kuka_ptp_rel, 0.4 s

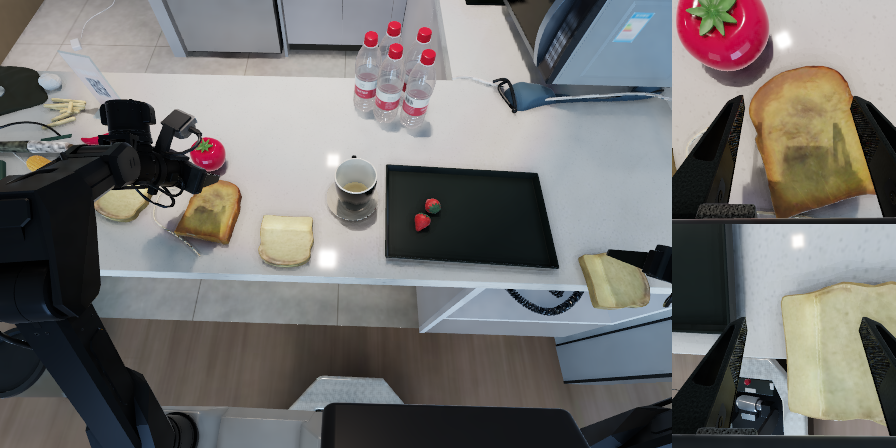R joints -44 113 -65 23 38 -27, 331 -496 74, 56 29 -78, -5 -92 -38, 68. L joints 7 120 -86 20 -18 27, 478 337 104, 55 -23 -80, -42 -91 -3, 68. Camera 73 45 693, 45 2 -89, 4 -100 0

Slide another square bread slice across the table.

R: GRIP(68.5)
L: PTP_REL {A1 7.04, A2 4.77, A3 -7.51, A4 4.70, A5 -3.28, A6 4.71}
L: GRIP(68.5)
